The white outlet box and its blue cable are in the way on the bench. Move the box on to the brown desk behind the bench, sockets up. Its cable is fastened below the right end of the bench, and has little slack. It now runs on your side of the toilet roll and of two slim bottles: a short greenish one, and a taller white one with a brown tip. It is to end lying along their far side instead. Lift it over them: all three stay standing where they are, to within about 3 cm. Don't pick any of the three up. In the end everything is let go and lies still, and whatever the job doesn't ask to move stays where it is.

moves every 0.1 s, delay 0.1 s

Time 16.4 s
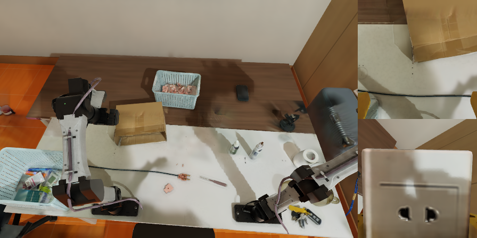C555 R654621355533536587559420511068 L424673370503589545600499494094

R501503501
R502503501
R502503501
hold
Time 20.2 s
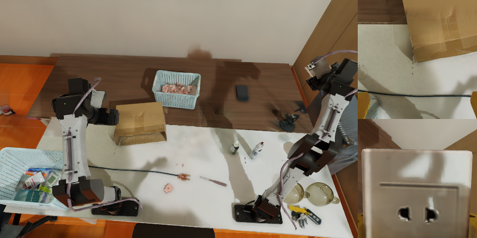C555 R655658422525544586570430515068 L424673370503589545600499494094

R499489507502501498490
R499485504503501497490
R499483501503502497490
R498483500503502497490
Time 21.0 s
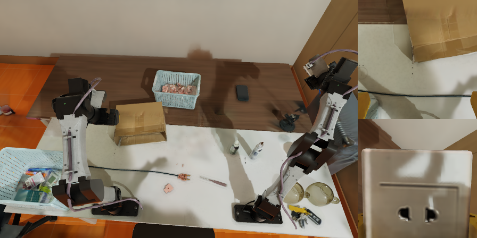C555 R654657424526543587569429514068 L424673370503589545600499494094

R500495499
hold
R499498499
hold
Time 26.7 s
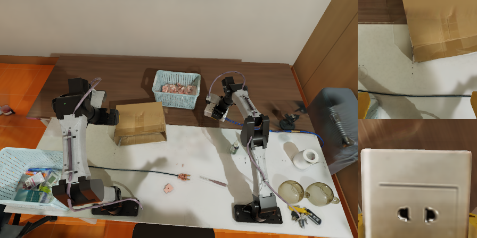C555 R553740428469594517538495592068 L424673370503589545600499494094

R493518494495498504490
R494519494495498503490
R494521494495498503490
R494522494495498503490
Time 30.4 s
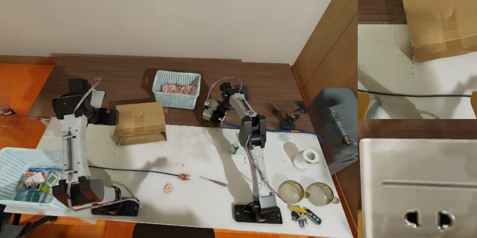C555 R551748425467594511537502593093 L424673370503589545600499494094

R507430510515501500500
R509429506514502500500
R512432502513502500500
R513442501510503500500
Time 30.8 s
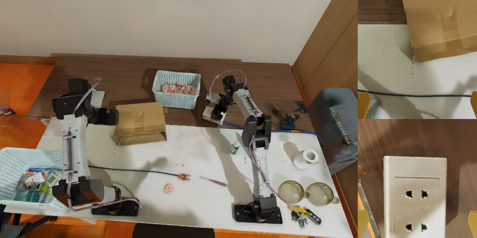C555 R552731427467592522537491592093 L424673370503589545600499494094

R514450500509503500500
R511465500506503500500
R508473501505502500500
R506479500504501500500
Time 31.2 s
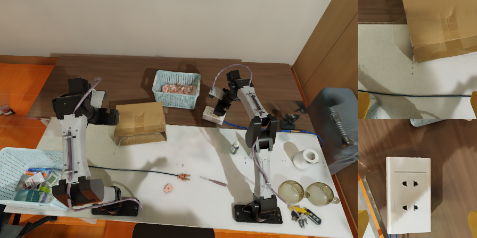C555 R554723427468591527539487591093 L424673370503589545600499494094

R506480501504501501500
R505480501504501501500
R505480501504501501500
R504481501504501501500
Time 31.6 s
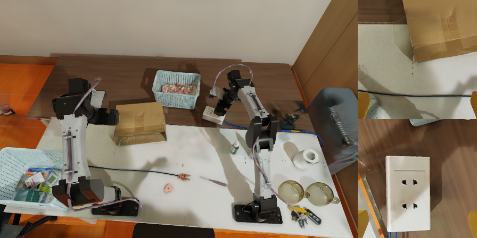C555 R554722427468591527539486591093 L424673370503589545600499494094

R502486500
R501494500
hold
R499505500
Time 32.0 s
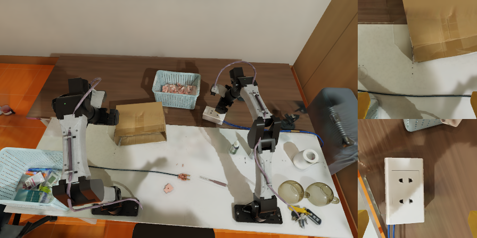C555 R555717427468589531540483590093 L424673370503589545600499494094

R499504500
R499504500
R499503501
R499502501
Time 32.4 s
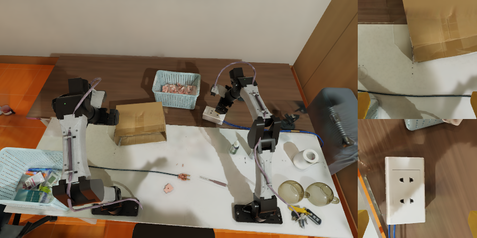C555 R555718427468590530540484590093 L424673370503589545600499494094

hold
hold
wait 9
R500503500
R500503500
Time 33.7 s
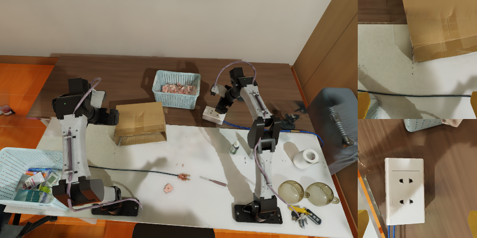C555 R555717427467589531540483590093 L424673370503589545600499494094

R500503500
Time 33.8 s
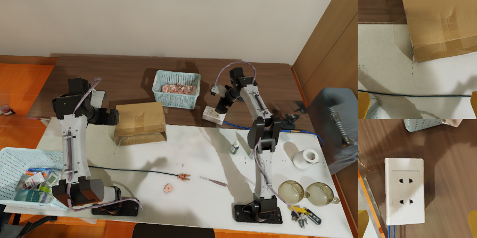C555 R555717427467589531540483590093 L424673370503589545600499494094

done
